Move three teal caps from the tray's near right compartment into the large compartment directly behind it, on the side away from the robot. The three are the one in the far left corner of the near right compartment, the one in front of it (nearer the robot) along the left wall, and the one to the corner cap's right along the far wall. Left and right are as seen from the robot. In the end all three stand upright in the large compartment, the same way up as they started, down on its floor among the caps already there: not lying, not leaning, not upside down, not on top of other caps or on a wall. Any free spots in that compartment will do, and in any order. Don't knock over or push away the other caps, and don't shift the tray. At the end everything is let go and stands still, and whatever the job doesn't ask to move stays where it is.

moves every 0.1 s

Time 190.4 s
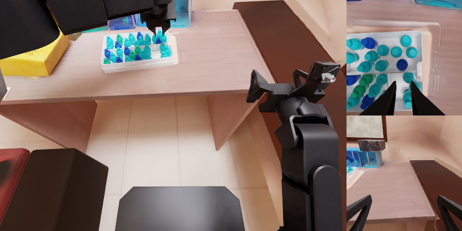C560 R562569323503504600600498497099e573606209 L488581381495594535599501511022e440517315

L505505485499494498500
L507507487498497498500
L505506494
L504506499
L505507501
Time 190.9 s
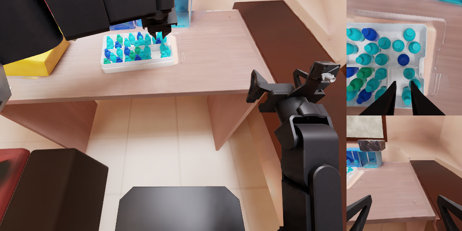C560 R562569323503504600600498497099e573606209 L488583379493593535598501518022e440520315

L505509502
L503508503
L501506503
L501503501
L501502500
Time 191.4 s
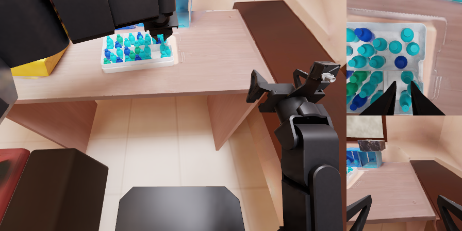C560 R562569323503504600600498497099e573606209 L489586380493594534598501517022e442521315

L502501499
L502501499
L502501499
L502501499
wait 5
L501504501
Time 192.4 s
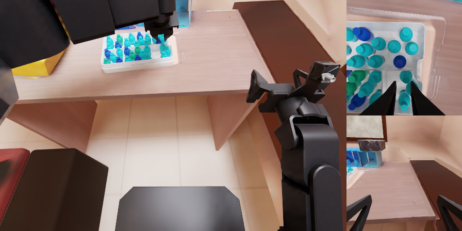C560 R562569323503504600600498497099e573606209 L489586380494594534598500518022e442522315

L501506503
L501508503
L500508503
L499508502
L499505501
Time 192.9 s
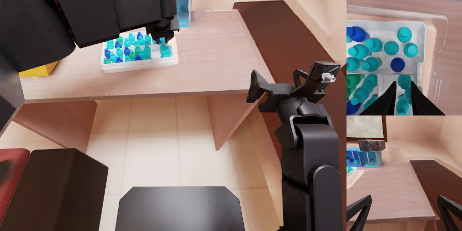C560 R562569323503504600600498497099e573606209 L490589380494594534598500518022e443524315

L500503501
L500501502
hold
hold
L499501500500501500485
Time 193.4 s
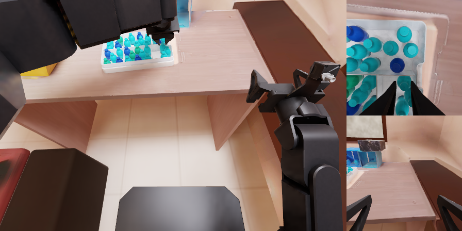C560 R562569323503504600600498497099e573606209 L490590381494594534598500518018e443524315

L499500501500501500485
L498500500500500500493
hold
hold
hold
L500501500500500500505
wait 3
L498498499
L497495499
L496490499
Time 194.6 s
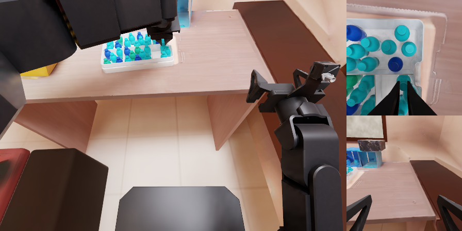C560 R562569323503504600600498497099e573606209 L491590380495594534599500517011e443524315

L494486500
L493478502
L495471504
L497467504
L497469503
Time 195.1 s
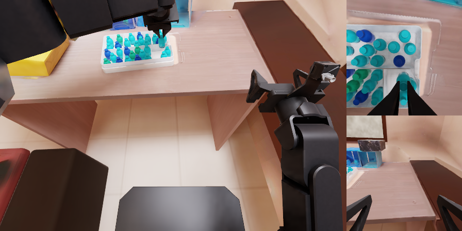C560 R562569323503504600600498497099e573606209 L490581380495594533599499517011e441519315

L497476502
L497479502
L491485503
L485487504
L472490506
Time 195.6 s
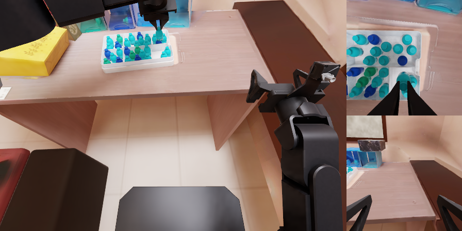C560 R562569323503504600600498497099e573606209 L487575380495594533599499517011e438514315

L465491508
L459492509
L458493509
L470494507
L474496506
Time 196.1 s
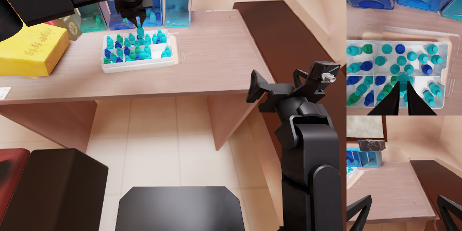C560 R562569323503504600600498497099e573606209 L471575383495594533599499517011e428513312

L477496507
L474497507
L473499506
L478501505
L484501504
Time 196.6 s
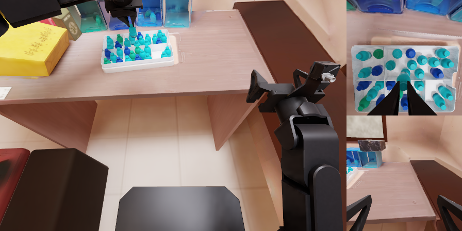C560 R562569323503504600600498497099e573606209 L464575385496594533599498516011e423513311

L490503505
L493505505
L495508505
L497509505
L498509505
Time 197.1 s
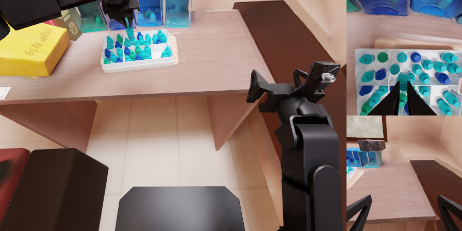C560 R562569323503504600600498497099e573606209 L461577387496594533598498517011e423514311

L501506505
L503504503
L501502502
hold
hold
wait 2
